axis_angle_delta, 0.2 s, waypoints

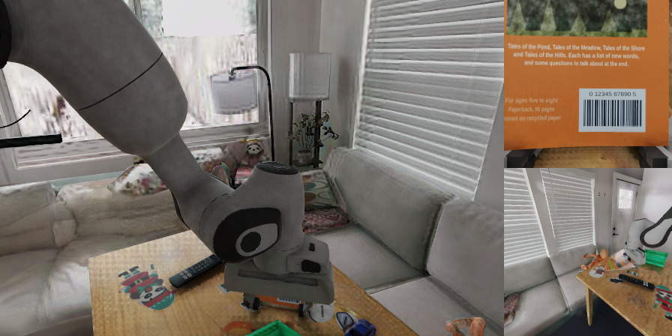R 624 6 12, 2 0 -100, 85 -53 2, 77. Camera 430 -427 474, 30 89 -36, 95 -33 -2

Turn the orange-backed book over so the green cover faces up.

position: 1.7 2.6 -0.2; rotation: 0.08 0.19 0.98 5.8; gripper: 7.8
